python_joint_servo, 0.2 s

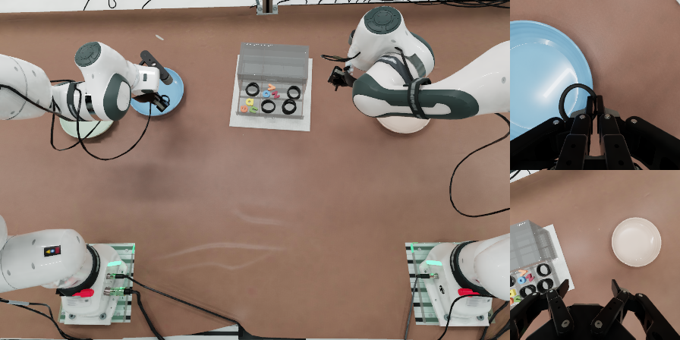R joints 19 8 13 -126 -15 138 68, 492 -245 169, 15 -8 -99, -43 -90 1, 88. L joints 12 14 -28 -140 -10 166 43, 518 346 88, 18 -22 -96, -76 -65 1, 7. Camera -44 20 1046, 32 3 -95, 0 -100 -3
right.servo_j([0.326, 0.141, 0.234, -2.199, -0.258, 2.403, 1.183])
right.gripper.move(0.088)
left.servo_j([0.207, 0.250, -0.487, -2.445, -0.178, 2.895, 0.742])
left.gripper.move(0.007)

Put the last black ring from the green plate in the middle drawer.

right.gripper.move(0.089)
left.servo_j([0.046, 0.233, -0.409, -2.421, -0.073, 2.886, 0.467])
left.gripper.move(0.000)
